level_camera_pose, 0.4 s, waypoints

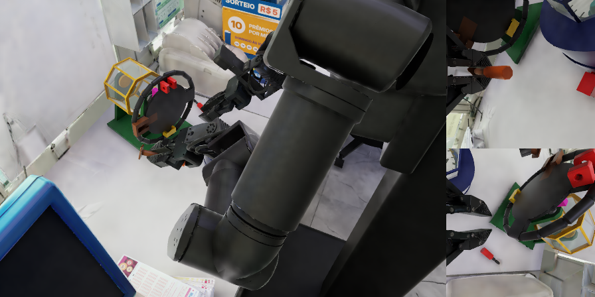R -49 772 777, -69 72 11, 15 0 99, 26. L -174 751 602, -74 60 30, -20 24 -95, 14. Camera 847, 0 77 64, 100 0 0
R488693444431572511515500599026 L457688400426560530480524405014

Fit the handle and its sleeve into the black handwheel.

L461683404422559521466489406000
